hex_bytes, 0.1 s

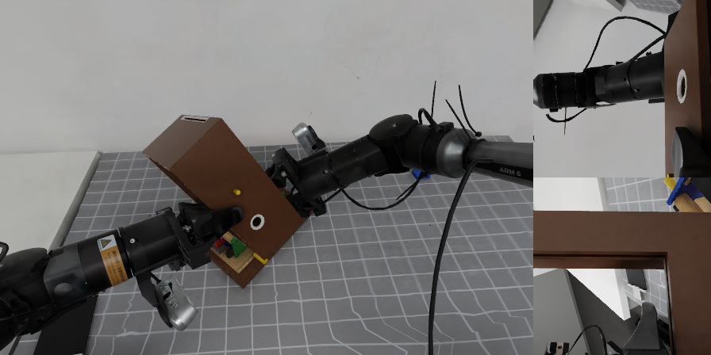R -16 402 304, -86 51 -3, 51 85 -16, 53. L -56 319 220, 82 19 54, -56 46 69, 6. Camera 597, -2 75 66, 100 3 0

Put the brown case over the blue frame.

800800800800800800763800800800800800800FFF
